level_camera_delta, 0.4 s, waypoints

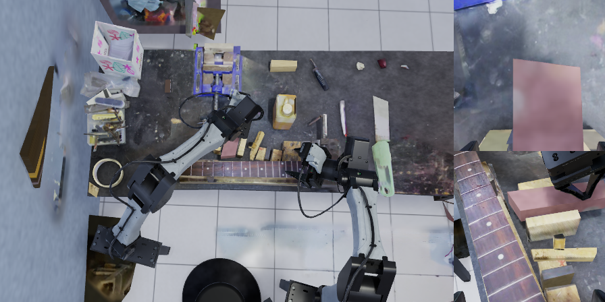R 189 1139 257, -80 51 32, 38 2 93, 67. L 20 1243 412, 7 91 40, 97 4 -25, 61. Camera 1333, 0 97 25, 100 0 0

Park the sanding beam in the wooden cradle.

R500500500500500500501 L508440502506499494501
